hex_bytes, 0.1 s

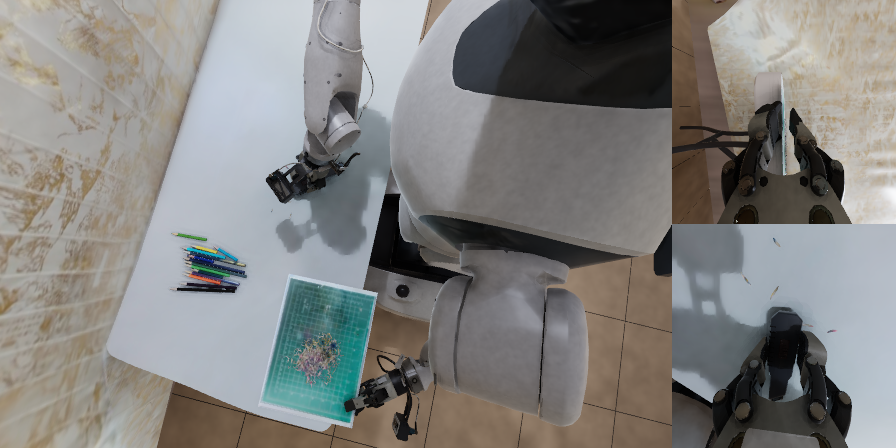R -80 834 236, -30 93 -23, -58 2 82, 40. L 32 845 -304, -92 0 -40, 0 -100 0, 9. Camera 851, 0 99 15, 100 0 0

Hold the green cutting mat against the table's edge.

7FD8907FD800800800AE08008008007F7808802FFF
